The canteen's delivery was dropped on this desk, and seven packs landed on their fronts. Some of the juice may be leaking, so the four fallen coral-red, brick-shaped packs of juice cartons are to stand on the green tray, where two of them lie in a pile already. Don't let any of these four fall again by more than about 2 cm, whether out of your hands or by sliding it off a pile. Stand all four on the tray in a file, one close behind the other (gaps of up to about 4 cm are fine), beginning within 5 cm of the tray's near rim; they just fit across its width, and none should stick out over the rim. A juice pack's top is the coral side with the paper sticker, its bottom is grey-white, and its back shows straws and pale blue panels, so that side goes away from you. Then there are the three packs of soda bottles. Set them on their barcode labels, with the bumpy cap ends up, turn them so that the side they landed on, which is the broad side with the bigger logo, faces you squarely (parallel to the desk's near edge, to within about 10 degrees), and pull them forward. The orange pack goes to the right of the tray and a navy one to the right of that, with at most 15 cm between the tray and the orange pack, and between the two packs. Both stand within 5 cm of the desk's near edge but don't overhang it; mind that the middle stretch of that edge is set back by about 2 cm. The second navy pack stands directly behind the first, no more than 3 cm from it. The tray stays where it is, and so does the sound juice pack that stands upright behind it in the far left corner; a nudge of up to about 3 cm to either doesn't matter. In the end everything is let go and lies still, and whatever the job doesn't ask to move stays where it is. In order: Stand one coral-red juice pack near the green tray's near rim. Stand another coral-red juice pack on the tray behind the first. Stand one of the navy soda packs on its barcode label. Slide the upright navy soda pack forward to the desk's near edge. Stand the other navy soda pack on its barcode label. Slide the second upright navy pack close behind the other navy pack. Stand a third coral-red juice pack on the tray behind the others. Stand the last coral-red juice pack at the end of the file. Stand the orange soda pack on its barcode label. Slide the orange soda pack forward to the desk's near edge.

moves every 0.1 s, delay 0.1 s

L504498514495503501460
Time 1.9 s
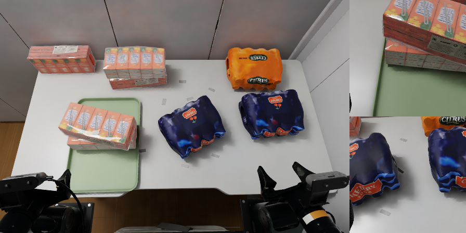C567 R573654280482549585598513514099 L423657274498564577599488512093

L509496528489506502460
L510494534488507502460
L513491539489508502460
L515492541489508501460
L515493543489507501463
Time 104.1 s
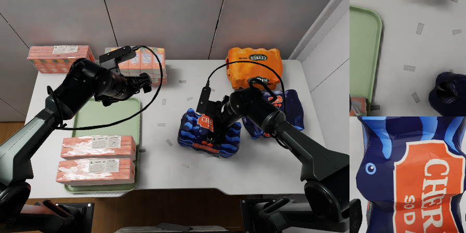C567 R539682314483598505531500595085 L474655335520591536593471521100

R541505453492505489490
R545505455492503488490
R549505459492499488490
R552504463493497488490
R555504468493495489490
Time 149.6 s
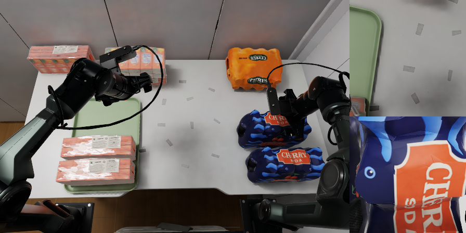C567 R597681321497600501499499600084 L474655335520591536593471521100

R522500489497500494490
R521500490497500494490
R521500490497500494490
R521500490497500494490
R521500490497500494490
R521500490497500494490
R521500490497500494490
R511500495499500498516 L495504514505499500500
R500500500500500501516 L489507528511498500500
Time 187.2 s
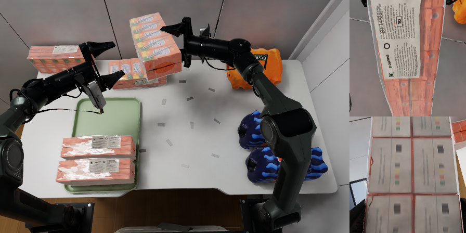C567 R493641375408517535508596474068 L464640356584505554510597477100

R494494487501494502490
R496495491501496501490
R497497495
R498499498
hold
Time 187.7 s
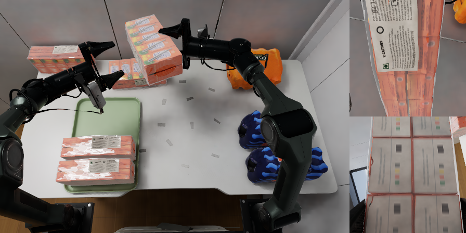C567 R492639372406515530508597475068 L464640356584505554510597477100

hold
hold
hold
L510495500499499501500
L519489500499498502500
L523491505
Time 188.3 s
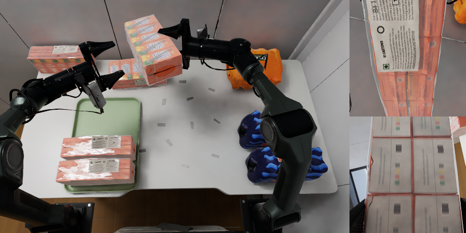C567 R492639372406515530508597476068 L466639355584505554510597476100

L523494510
L520497514
L517499515
L514502514
L511503512
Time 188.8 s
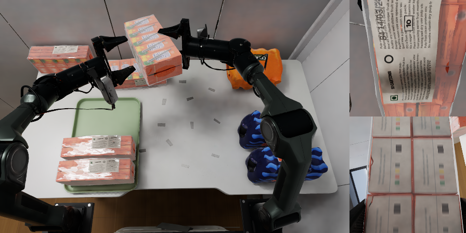C567 R492639372406515530508597476068 L474637359583506555509597476100

L509503510
L509502509
L509502509
L509502509
L509502509
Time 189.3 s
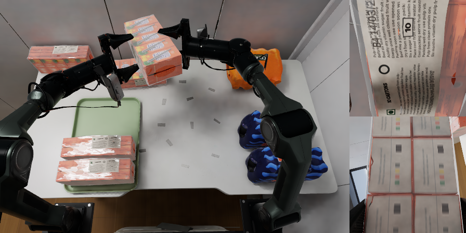C567 R492639372406515530508597476068 L478637361583506555509597476100

L506502508
L504501506
L502501505
L501501505
L501501505
L501502504
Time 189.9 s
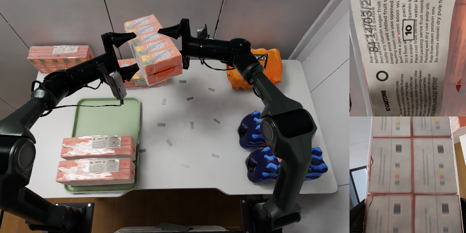C567 R492639372406515530508597476068 L478637362583506555509597476100

L501502503
L501501502
hold
hold
hold
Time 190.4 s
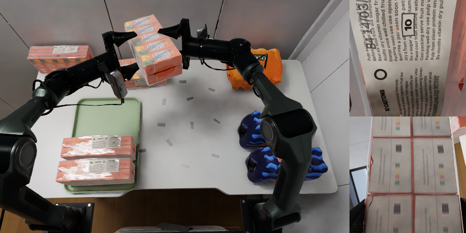C567 R492639372406515530508597475068 L479638363583507556508597476100

R500500499 L500501500500500499460
R500501499 L500500500500500499460
L500500499500500500460
R499502498 L500499499500501500460
R499502498 L500499499500501500460
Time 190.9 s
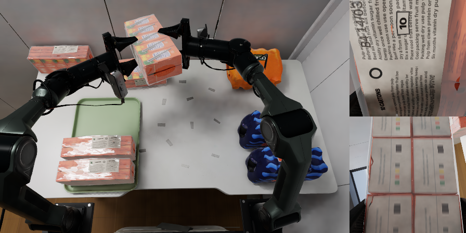C567 R492639372406515530507597476068 L479638363583507556509597476069

R499502498 L500499499500500500460
R499506499500500498490 L501494498501501498490
R500510499500500497490 L501490498502501497490
R500512499499500496490 L501487498502501497490
R500513499499500496490 L501486498502501496490
R500515500499500495490 L501483497503501496490
R500518500499500495490 L501480497503501495490
R500520500499500494490 L501478497504501494490
R500521500499500494490 L501476496504501494490
R500521500499500494490 L501477496504501494490
R500521500499500494490 L501477496504501494490
R500521500499500494490 L501477496504501494490
R500521500499500494490 L501477496504501494490
R500521500499500494490 L501477496504501494490
R500520500499500494490 L501479497503501495490
R500520501498500495490 L501480497503501495490
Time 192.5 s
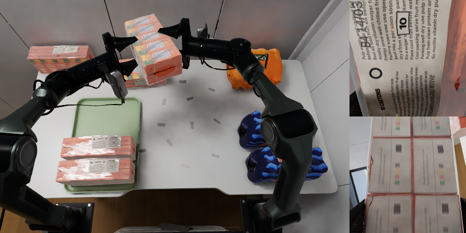C567 R492638372406516531508597476068 L479638363583506556510597476069

R500519501498500496490 L501481497503501496490
R500519501499499496490 L501482498503501496490
R500518501499500496490 L501483498503501496490
R500516501499500497490 L501484498503501497490
R500516501499500497490 L501484498503501497490
R500515501499499497490 L501485498503501497490
R500514501499499497490 L501486498502501497490
R500513501 L501486498502501497490
R500513501 L501487498502501497490
R500512501 L501487498502501497490
R500511501 L501488498502501498490
R500510501 L501489498502501498490
R500510501 L501489499502501498490
R500509501 L501489499502501498490
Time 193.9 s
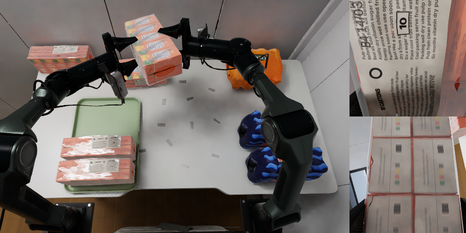C567 R492638372406516531509597476068 L479638363583506556510597476069

R500502500500500500531 L500499499500500500490
R500495499500501501531 L500508500499500503490
R500496499500501501526 L500509500
R500493500499501502507 L500511500501500504490
R501492500 L500513499501500505490
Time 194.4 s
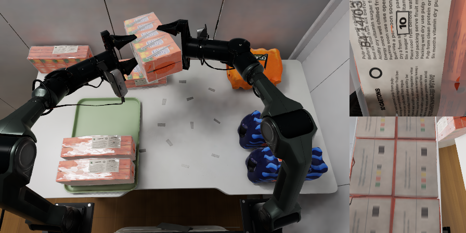C567 R492640371406518530511597477099 L479636363583504556512596474069

R501492500499501503500 L500513499501500505490
R501492500499501503500 L500513500501500505490
R501492500499501502500 L500514500501500505490
R513489496 L500525500498494509490
R525485491 L500537501494488513490
R538484487 L499543501491485515490
R547481487501502501500 L496545502490484515490
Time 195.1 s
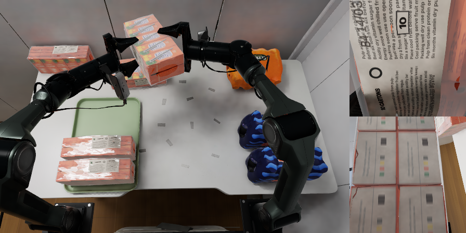C567 R495640368406519529511596474099 L480640362578511561507596474069

R549482488502502500500 L492544502490485514490
R547489486501502493500 L490542499490484515490
R547489484501503487500 L488545496489483519490
R533492488500503488500 L490536496491488515490
R529498490498504486500 L490534492490489516490
